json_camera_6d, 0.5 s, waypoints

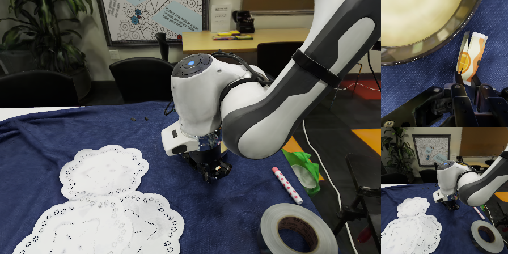R 50 140 586, 13 70 70, 86 27 -43, 14. Camera 479, -2 -83 -56
{"arm": {"position": [0.050, 0.140, 0.586], "rotation": [0.493, -0.657, 0.570, 0.860, 0.270, -0.433], "gripper": 0.014}}

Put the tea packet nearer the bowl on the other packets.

{"arm": {"position": [0.048, 0.141, 0.587], "rotation": [0.493, -0.658, 0.570, 0.861, 0.271, -0.431], "gripper": 0.000}}
